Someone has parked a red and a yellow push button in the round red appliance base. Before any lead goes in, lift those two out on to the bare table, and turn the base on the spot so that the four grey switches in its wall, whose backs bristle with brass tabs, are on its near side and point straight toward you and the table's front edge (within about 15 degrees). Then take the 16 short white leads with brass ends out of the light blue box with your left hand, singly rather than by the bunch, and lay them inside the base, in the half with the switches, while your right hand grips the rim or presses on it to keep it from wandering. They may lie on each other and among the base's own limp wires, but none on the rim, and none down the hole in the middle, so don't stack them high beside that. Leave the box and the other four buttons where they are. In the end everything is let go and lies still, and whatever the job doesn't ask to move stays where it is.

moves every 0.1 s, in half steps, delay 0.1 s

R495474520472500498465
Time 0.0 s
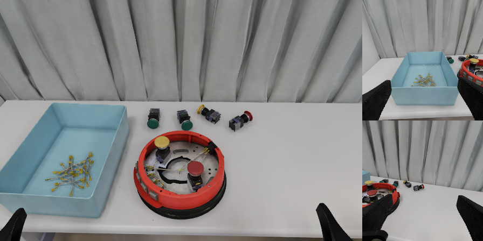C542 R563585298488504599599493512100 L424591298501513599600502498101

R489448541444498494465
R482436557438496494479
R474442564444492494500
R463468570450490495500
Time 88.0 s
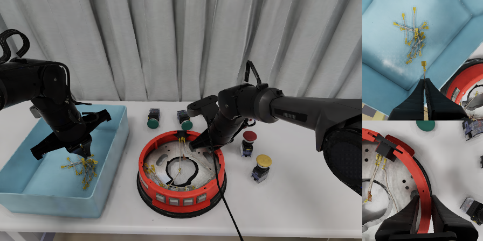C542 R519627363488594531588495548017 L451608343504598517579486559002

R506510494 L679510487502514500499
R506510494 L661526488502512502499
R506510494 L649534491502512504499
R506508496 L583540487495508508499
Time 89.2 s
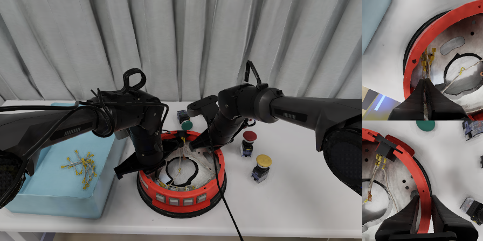C542 R519627363488594531588495548017 L482626339501600509584495553002

R506510494 L492498499498502506499
R506510494 L492498499498502506499
R506510494 L492498497498504506499
R506510494 L490502493498504506514
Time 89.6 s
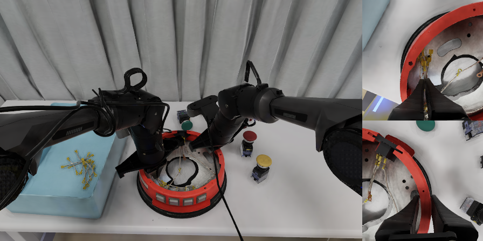C542 R519627363488594531588495548017 L483626340501600509584494553002

R506510494 L488502493498504506508
R506510494 L488502493498502506500
R506510494 L488502493498502506500
R506510494 L490502493498502506500
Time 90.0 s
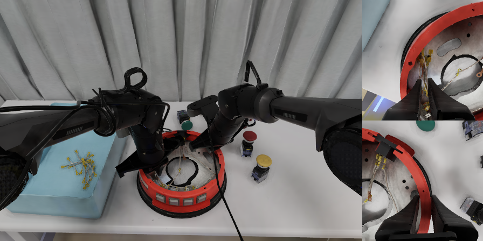C542 R519627363488594531588495548017 L483626340501600509585494553009

R506510494 L492502495
R506510494 L496502496
R506510494 L508434505517502489500
R506510494 L519366511536500476500
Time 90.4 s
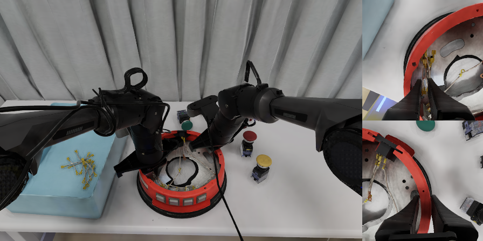C542 R519627363488594531588495548017 L481625340499600509585496553009

R506510494 L437380542525500486500
R506510494 L353428571508498501500
R506510494 L315478578497498510500
R506510494 L325488573499496508500
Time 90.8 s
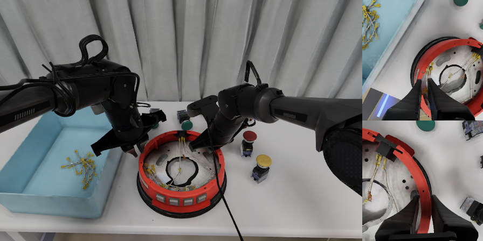C542 R519627363488594531588495548017 L468610346502598518585488552009

R506510494 L355502569502498504500
R506510494 L371516570500500504500
R506510494 L377538568498500506508
R506510494 L378552566497500508508
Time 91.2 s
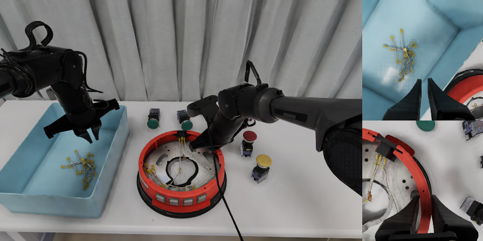C542 R519627363488594531588495548017 L442611357497599516584494554010

R506510494 L392560559498500506505
R506510494 L402562556500500506500
R506510494 L450568537496500502500
R506510494 L491574519490500499500
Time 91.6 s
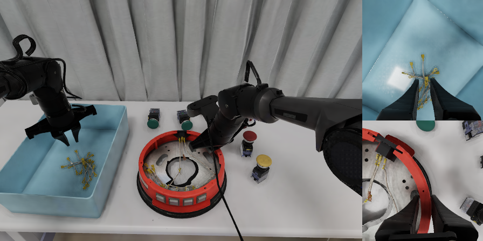C542 R519627363488594531588495548017 L424623364494599510584500555016

R506510494 L513566509490502497500
R506510494 L520554507494502498500
R506510494 L515526509
R506510494 L511506513
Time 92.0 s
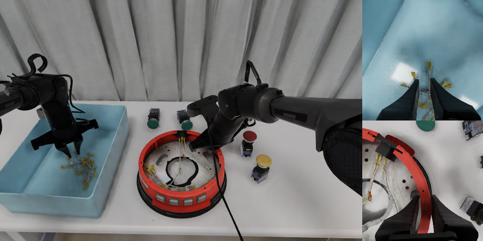C542 R519627363488594531588495548017 L423635364493600502584504554016

R506510494 L509494513506498498500
R506510494 L509492513506498498500
R506510494 L509492513506498498500
R506510494 L507492512506498498500
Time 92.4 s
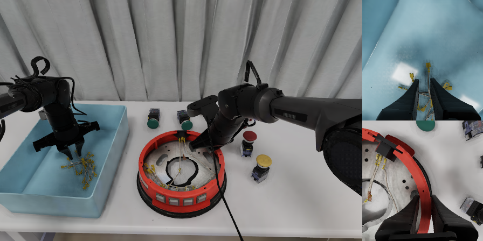C542 R519627363488594531588495548017 L423636364493600502584505554016

R506510494 L507492510
R506510494 L504494506
R506510494 L504496504
R506508494 L502496502
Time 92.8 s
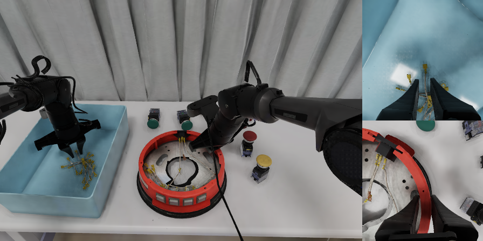C542 R519627363488594531588495548017 L424635365493600504584503554016

R506510494 L502496502
R506510494
R506510494
R506508494
R506510494
R506510494 L500510498500506500500
R506510494 L500520496500512500500
R506510494 L498530494500512500500
R506510494 L499538492498508500500
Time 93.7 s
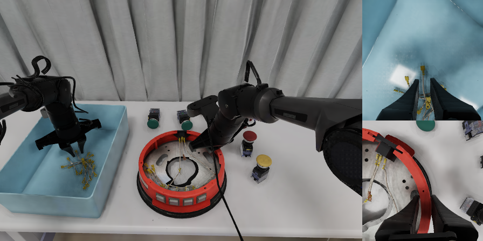C542 R519627363488594531588495548017 L424636366494600506585502553016

R506510494 L498532494
R506510494 L498528494
R506510494 L497522492
R506510494 L497518490
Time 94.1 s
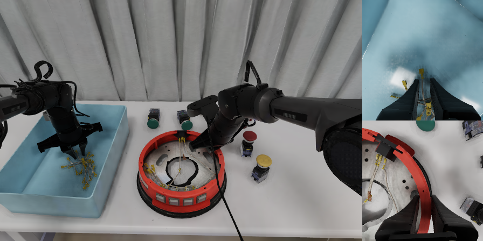C542 R519627363488594531588495548017 L424638367494600507586501551016

R506510494 L497516490
R506510494 L497514490
R506508494 L497514490494502500484
R506510494 L497514490494502500484
R506510494 L497514490494502502495
